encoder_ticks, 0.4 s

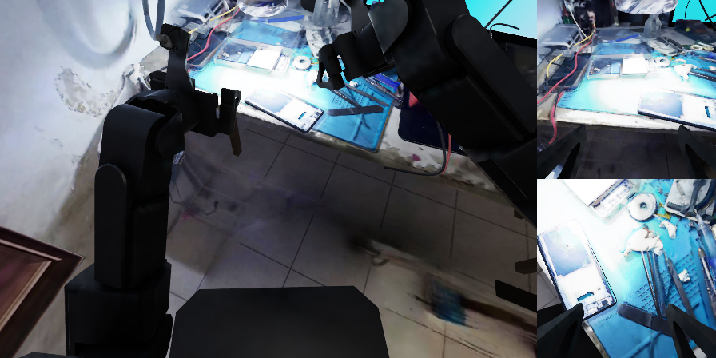R joints -48 28 45 -106 -43 -25 88, 608 -115 88, 48 24 -85, 45 -89 0, 79. L joints 11 -5 -8 121 14 -7 -62, 563 113 93, 87 -35 -35, -37 -93 0, 87. Torso joints 180. Base. Camera 219 23 374, 51 -1 -86, -2 -100 0
1503,2361,2555,842,1559,1764,3054,79,2178,1994,1958,3420,2210,1965,1346,87,180,0,0,2048

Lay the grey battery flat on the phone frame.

1502,2362,2555,842,1559,1764,3054,79,2178,1994,1958,3420,2209,1965,1346,87,180,19,-5,2052
